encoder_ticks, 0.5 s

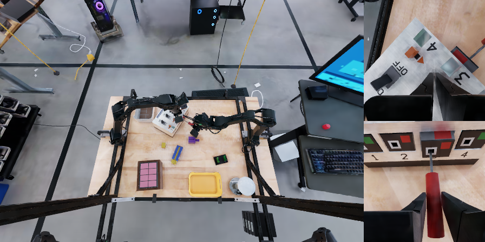R joints -9 98 48 0 13 17, 110 -59 65, 32 57 -76, 87 -49 0, 18. L joints 22 115 92 -48 -10 8, 188 41 119, 27 -25 -93, -94 -29 -19, 0. Camera -296 20 1054, 40 0 -91, 1 -100 0
1943,3167,2596,2049,2191,2238,18,2298,3354,3096,1504,1933,2144,0

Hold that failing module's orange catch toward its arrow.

1952,3144,2568,2054,2197,2247,4,2300,3361,3105,1490,1943,2143,0
